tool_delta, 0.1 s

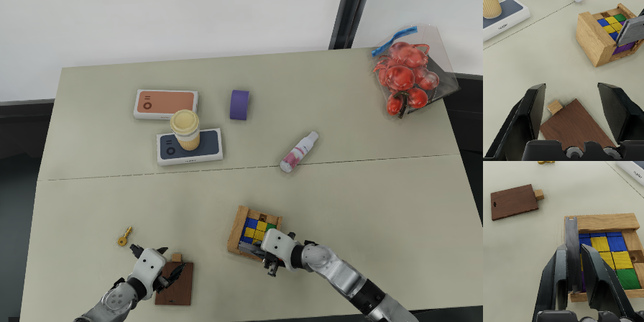R 16 956 231, -81 51 28, 33 0 94, 12. L -168 936 207, 54 53 66, 78 0 -63, 50. Camera 1058, -2 90 43, 100 2 0

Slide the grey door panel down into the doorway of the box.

R497502501500501500488 L500500500500500500499
